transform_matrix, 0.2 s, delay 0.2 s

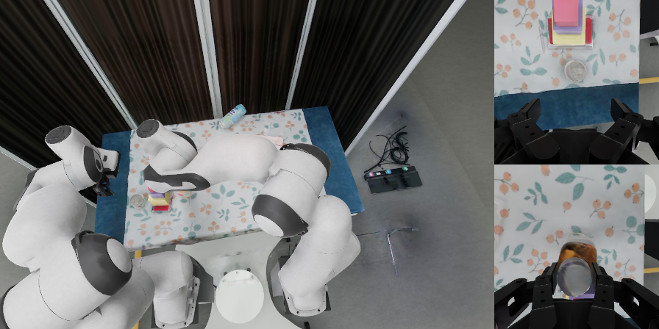R 373 212 214, 0 -1 -100, -100 6 0, 39. L 357 443 239, 0 -1 -100, -100 5 0, 85. Camera -92 -37 1173, 46 -3 -89, -8 -100 -1
right matrix: -0.055 -0.998 -0.002 0.373 -0.998 0.055 -0.008 0.212 0.008 0.001 -1.000 0.214; gripper: 0.039
left matrix: -0.050 -0.999 -0.003 0.357 -0.999 0.050 -0.005 0.443 0.005 0.003 -1.000 0.239; gripper: 0.085

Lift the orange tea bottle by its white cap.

right matrix: -0.055 -0.999 -0.004 0.373 -0.998 0.055 -0.005 0.213 0.006 0.003 -1.000 0.187; gripper: 0.001
left matrix: -0.051 -0.999 -0.002 0.357 -0.999 0.051 -0.007 0.443 0.007 0.002 -1.000 0.239
